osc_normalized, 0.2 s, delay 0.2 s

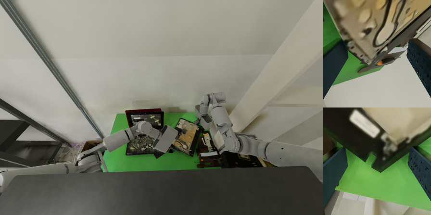R 516 -309 18, 3 -16 -99, 96 28 -2, 57. L 348 -128 46, -14 -78 -61, 60 -56 57, 56. Base. Camera 60 0 772, 66 -1 -75, -3 -100 -1

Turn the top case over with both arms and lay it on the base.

[0.006, 0.005, 0.007, 0.000, -0.004, 0.000, -0.19, 0.005, 0.019, 0.078, -0.224, -0.171, -0.025, -0.03, 0.000, 0.000, 0.001]
